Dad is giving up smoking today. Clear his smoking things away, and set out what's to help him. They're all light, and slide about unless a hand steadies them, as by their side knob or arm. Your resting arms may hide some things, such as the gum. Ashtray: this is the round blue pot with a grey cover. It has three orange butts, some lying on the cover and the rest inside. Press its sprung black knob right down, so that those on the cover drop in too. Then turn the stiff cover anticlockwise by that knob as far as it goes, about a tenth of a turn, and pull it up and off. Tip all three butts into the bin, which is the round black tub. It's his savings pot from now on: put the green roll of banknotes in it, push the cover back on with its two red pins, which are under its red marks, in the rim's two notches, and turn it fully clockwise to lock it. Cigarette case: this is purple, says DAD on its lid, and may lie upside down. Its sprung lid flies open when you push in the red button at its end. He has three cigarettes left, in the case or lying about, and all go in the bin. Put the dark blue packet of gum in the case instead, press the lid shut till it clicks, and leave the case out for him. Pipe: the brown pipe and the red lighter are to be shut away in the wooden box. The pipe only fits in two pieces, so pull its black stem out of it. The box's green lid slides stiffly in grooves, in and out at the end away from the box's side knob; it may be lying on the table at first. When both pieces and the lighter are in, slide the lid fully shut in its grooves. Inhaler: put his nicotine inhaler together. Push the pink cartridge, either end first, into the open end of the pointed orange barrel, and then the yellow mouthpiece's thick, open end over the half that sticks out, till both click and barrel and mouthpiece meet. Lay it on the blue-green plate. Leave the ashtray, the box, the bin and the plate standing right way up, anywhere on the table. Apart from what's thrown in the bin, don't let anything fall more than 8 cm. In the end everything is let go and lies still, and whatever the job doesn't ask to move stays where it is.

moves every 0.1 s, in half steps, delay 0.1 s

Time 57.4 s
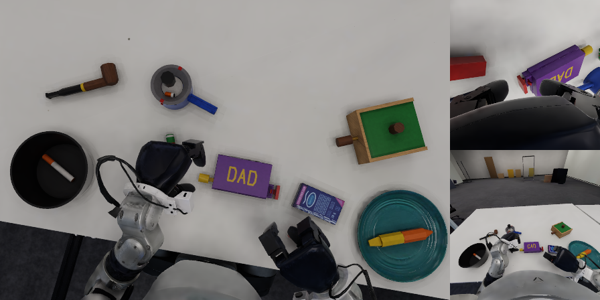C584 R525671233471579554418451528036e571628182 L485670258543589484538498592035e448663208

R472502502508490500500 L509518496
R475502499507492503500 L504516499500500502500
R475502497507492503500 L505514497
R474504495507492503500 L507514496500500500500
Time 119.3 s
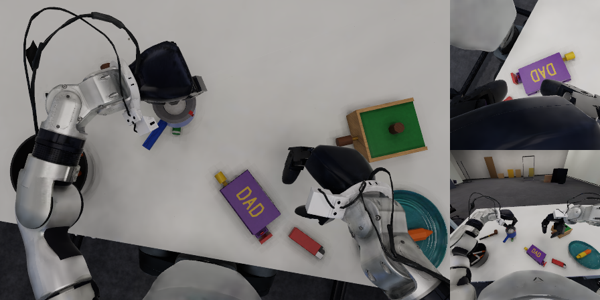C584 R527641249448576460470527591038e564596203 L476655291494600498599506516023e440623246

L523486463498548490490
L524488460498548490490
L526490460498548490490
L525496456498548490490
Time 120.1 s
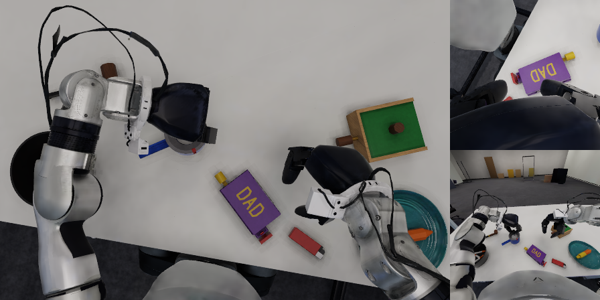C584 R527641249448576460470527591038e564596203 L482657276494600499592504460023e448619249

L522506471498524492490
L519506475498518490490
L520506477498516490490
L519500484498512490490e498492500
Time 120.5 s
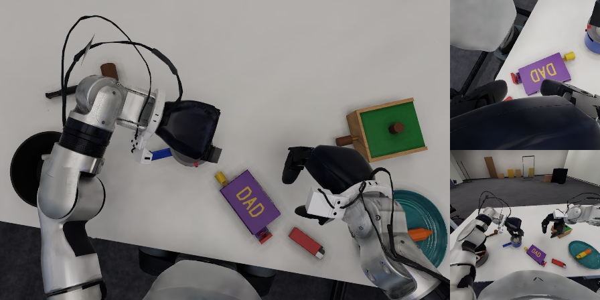C584 R527641249448576460470527591038e564596203 L484660271494600499585505447023e448621249

L518500490498508490490e500488500
L515504493498504490490
L519502492495502487490
L517500494498502488490
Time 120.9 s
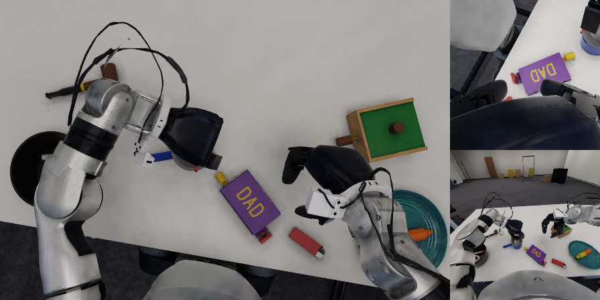C584 R527641249448576460470527591038e564596203 L485663269493600499582505442023e448620249

L514504497498502490490
L514502497498500490490
L512502498496500493490
L511498496496498493490
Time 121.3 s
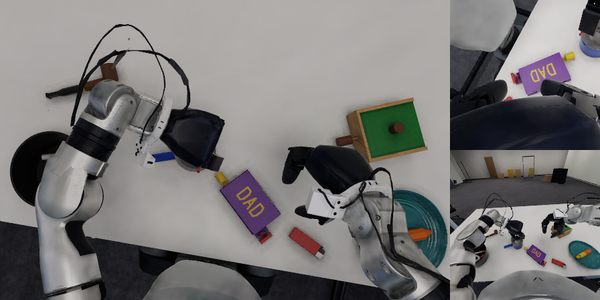C584 R527641249448576460470527591038e564596203 L485664269495600500581504441022e448621249

L511496496496498493490
L511494496496498493490
L512494498496498491490
L512494498496498493490
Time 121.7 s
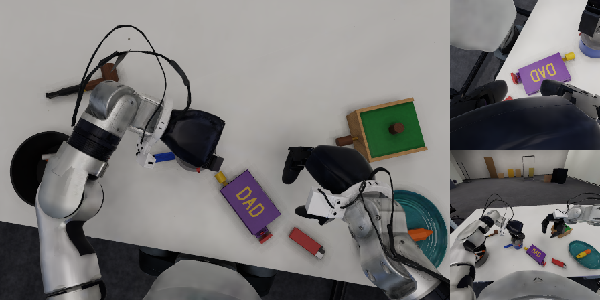C584 R527641249448576460470527591038e564596203 L486664269495600499581504441022e448621249

L508496498
L505498497
hold
hold
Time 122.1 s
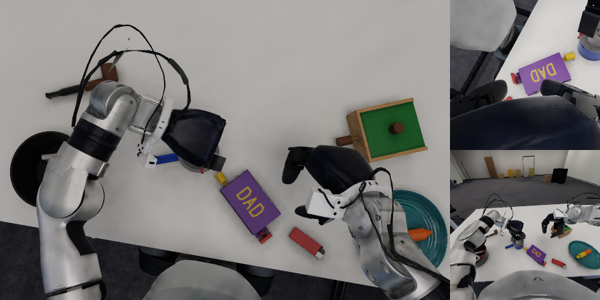C584 R527641249448576460470527591038e564596203 L487664269498600498582501442022e448621249

hold
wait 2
L500498500500500500525
L500498500500500500525
L500498502500500500520
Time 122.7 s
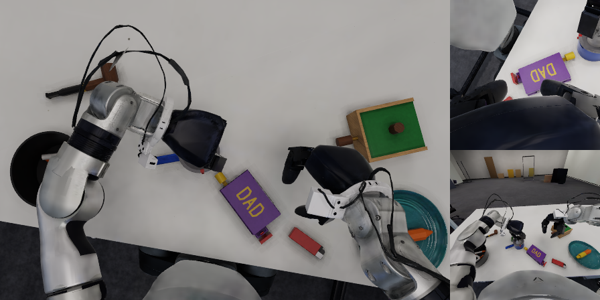C584 R527641249448576460470527591038e564596203 L487664269498600498581501442026e448622249

L498498502500500500513
L498476502500496498509
L495452503500494500507
L496442501494484493507
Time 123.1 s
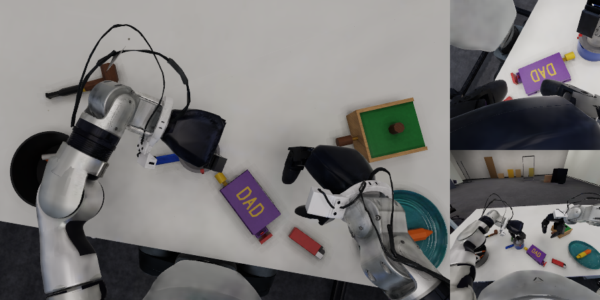C584 R527641249448576460470527591038e564596203 L486662269497600498582501443036e447621249

L497448496490476490506e465474491
L493464497487466488506e452480484
L493478495483460489505
L497484495483458487505
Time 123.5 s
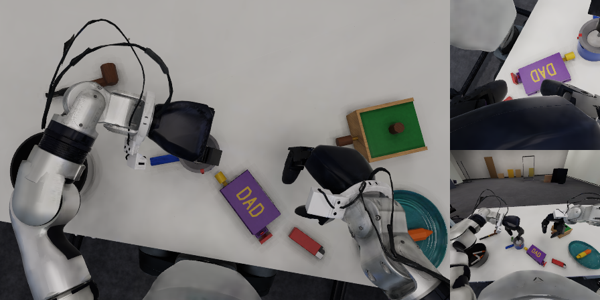C584 R527641249448576460470527591038e564596203 L484655269502600493590496457037e441617247

L495488495483456487505
L493492495483456487505
L493494497483456487505
L492494500483456487505
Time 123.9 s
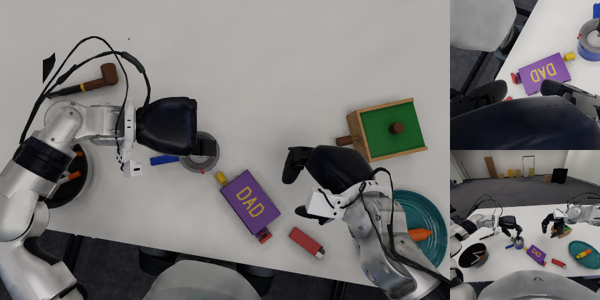C584 R527641249448576460470527591038e564596203 L482653268511598485598487482037e431617242

L492494500485456489505
L490496500485456489505
L490498500485456489505
L490498500485456489505
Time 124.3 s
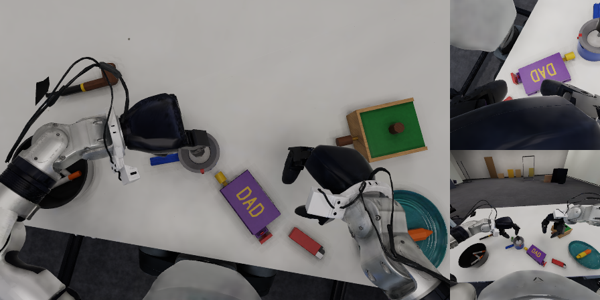C584 R527641249448576460470527591038e564596203 L479653268521596481598481510037e425616236

L490498500485456489505
R478484511509488494500 L490498500485456489505
R455470522518478488500 L488498501485456489505
R439468529527470484500 L486498501485456489505
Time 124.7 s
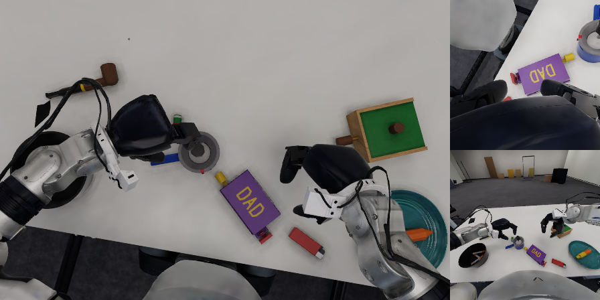C584 R525640250452578460466526591038e562595205 L477653267532592479590477536037e420614231

R440474533529470484500 L486500501485454489505
R440486535529470484500 L486500501486454491505
R440490537531470483500 L486500501486454491505
R440494535531470483500 L484502501486456491505
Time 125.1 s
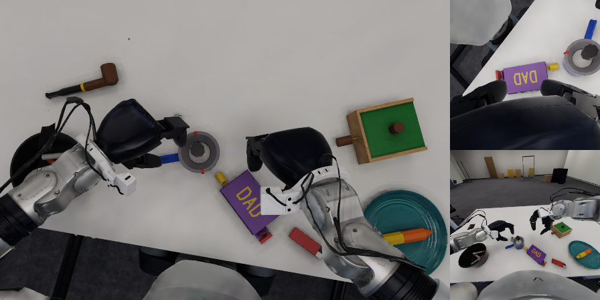C584 R513637255468588464451517585038e555591212 L475653267543588481576476561037e418612226

R442494537533472483500 L484502501486456491505
R442492537533470483500 L482502502486456493505
R443492539534470485500e458504535 L482502500486456493505
R445500538532472485500e459512537 L482500500486456493505
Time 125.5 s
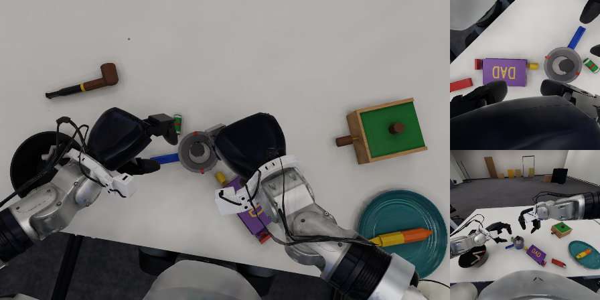C584 R501637260483595475436509576038e547590219 L473653267553584485556479580037e417610223

R447510538532474485500 L482500500486454493505
R454534534528478486500 L482502502486456493505
R464552532524480489500 L482506502486460493505
R481548525517488492500 L486504503491470496500
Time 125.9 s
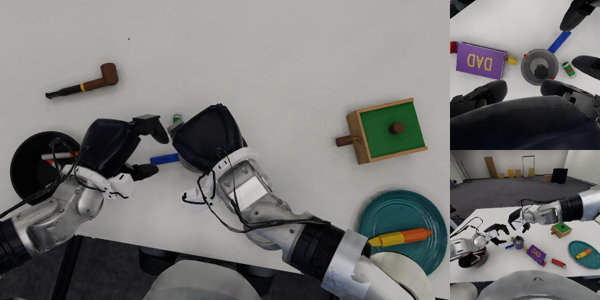C584 R491641265494599488424504564038e539593226 L470653266560579492532485593037e416609222

R488552523515492493500 L486514503493474497500
R488560521515492493500 L486524501493474497500
R486576519515490493500 L488530501493472495500e499526504
R495546517511496496500 L490522500496480499500e498522502
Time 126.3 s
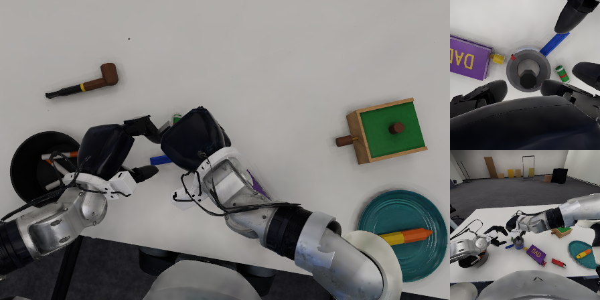C584 R486652267498600494419502558038e534599230 L469656266564577497516490598037e416610222

R506518517509500496500 L489532504498478498500
R509500512505502497500 L489538508500476498500
R506500507 L486552503493472495500
R505500505 L482546504496476499500
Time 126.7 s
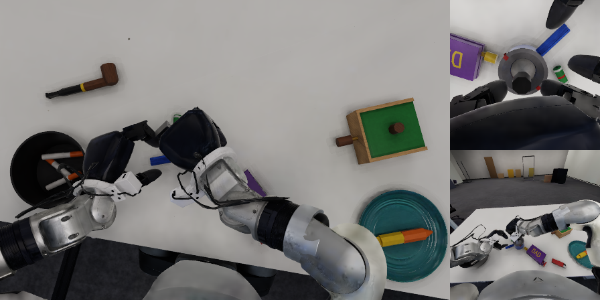C584 R485657268500600497418501557038e532602232 L468662265567575502502495600037e416616224

R505500505 L486540503496480499500
R505500505 L488532502498484500500
R505498503 L490526502498488500500
L490522502500490500500
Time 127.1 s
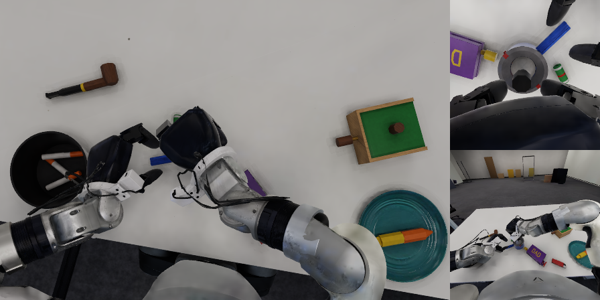C584 R486657269500600498418501557038e532602232 L466669265567574507491499600037e417620225

L492520502498492500500
L492520500498492500500
L492520500498492500500
L494518499500492500500
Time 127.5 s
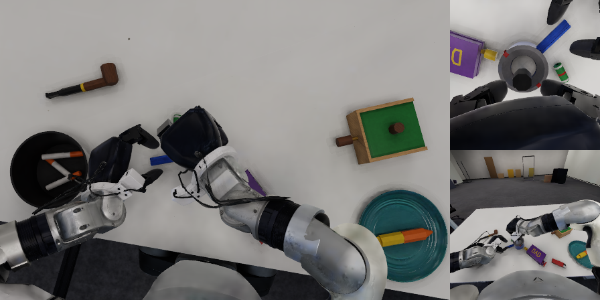C584 R486656269500600498418501558038e532602232 L466672265568573509486500599037e417623225

L494510499
L494506499
L494504499
L494504499
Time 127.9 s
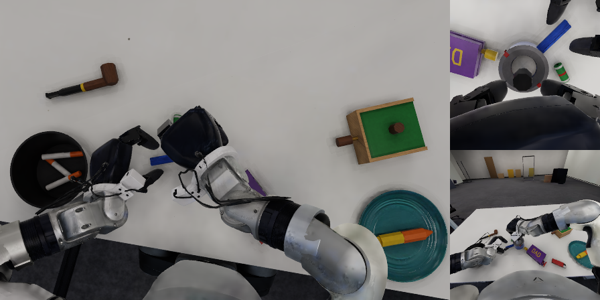C584 R486656269500600498418502558038e532602232 L466673265568572511483501599037e418624225

L494504499
L496502501
hold
hold
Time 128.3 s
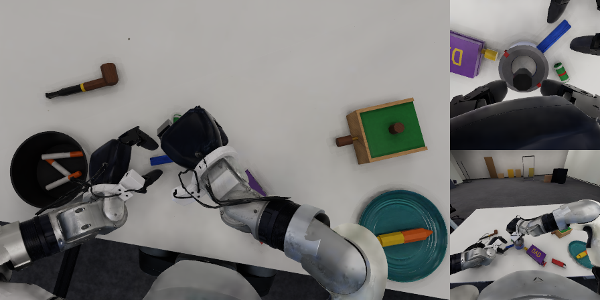C584 R486656269501600498418501558038e532602232 L465674265567573511483501599038e417624225

hold
hold
R500512500 L504510499500500500494
R502522498 L508520498500500500494
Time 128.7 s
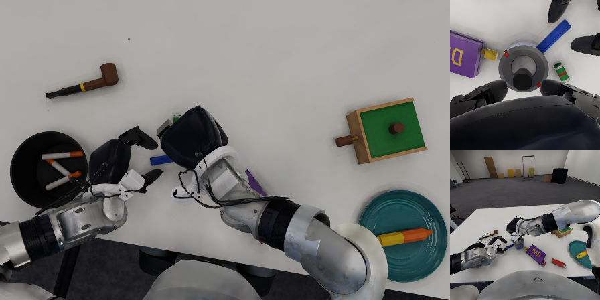C584 R486656269501600498418502558038e532602232 L465674265567573511483500599038e418624225

R502526498 L510522498
R500524498 L508520498
R498516498 L504512501
R498516498 L504512501
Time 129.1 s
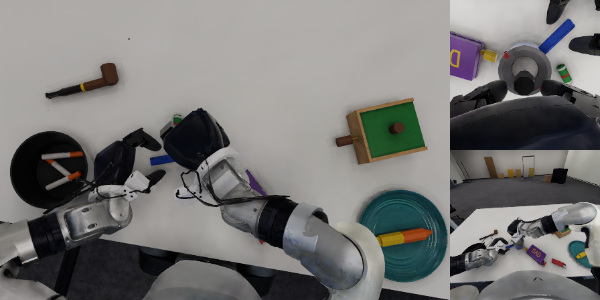C584 R487660269501600498418502558038e532604233 L466677265567573511483500599036e418627226

R498516500 L506512501
R498520500 L508514500
R498518500 L506514501
R498514500 L504510499
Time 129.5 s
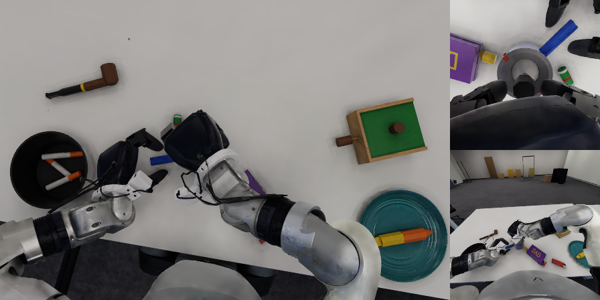C584 R487662269501600498418502558038e532606233 L467680265567573512483500599036e419629226

R498508500 L502504500
R498504500
R498504500
R498504498
R498504498
hold
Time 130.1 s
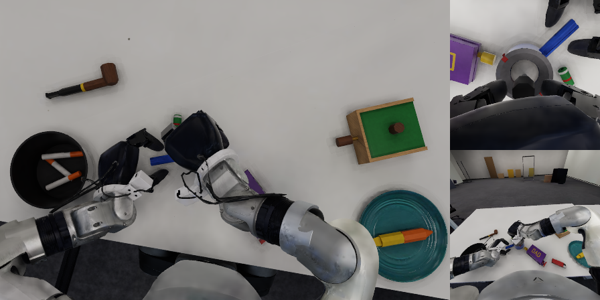C584 R487663269501600498418501558038e532606233 L467680265567573512483500599036e419630226

hold
hold
hold
R500500500500498502460 L502500500500500500465
R500500500500498502460 L502500500500500500465
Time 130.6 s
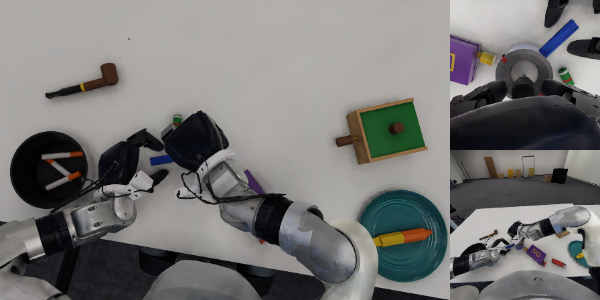C584 R486663269500600498418501558034e532607234 L467681265567573512483500599031e419630226

R500500500500498500472 L502500500500500500476
R502500500500500500481 L500500500500498500489
R502500500500500500481 L500500500500498500488
R502500500500500500481 L500500500500500500488
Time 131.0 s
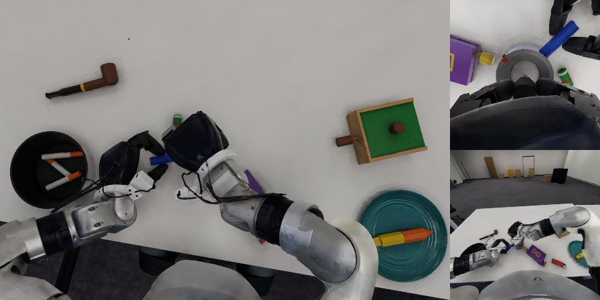C584 R486664269500600499418501557023e532607234 L467681265567573512483500599015e420630226

hold
hold
R500500500500484500490
R500500500500468500490
R500500500500456500490
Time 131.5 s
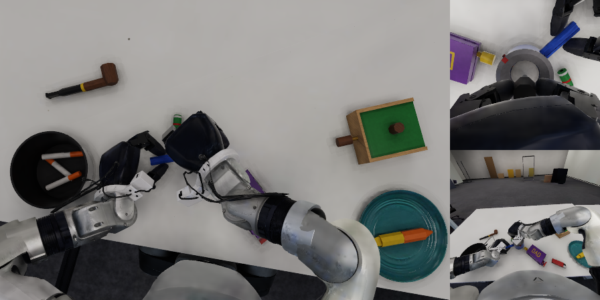C584 R487664269500600499415501553023e533607233 L467681265567573512483500599015e420630226

R500500500500454500490
R500500500500454500490
R498500500500454500490
R498500500500454500490
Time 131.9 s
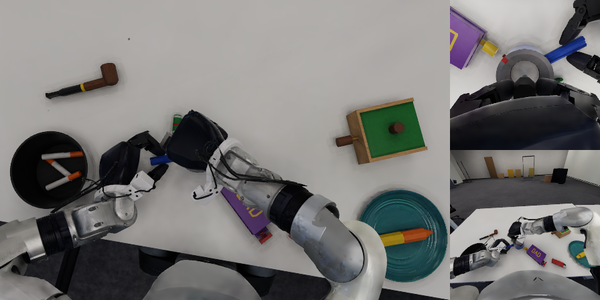C584 R487664269500600499404500528023e534608233 L467681265567573512483500599015e420630226

R498500500500454500490
R498500498498454500490
R498500498498454500490
R500500498498458500490
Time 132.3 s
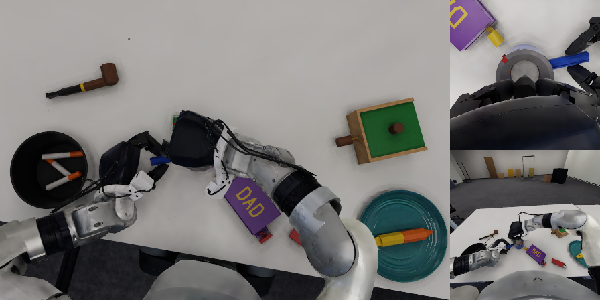C584 R486664269500600499400500501023e533611234 L467681265567573511483500599015e420630226

R500500498498464500490
R499498496498476500490
R499496496498484500490
R499490496498496500490
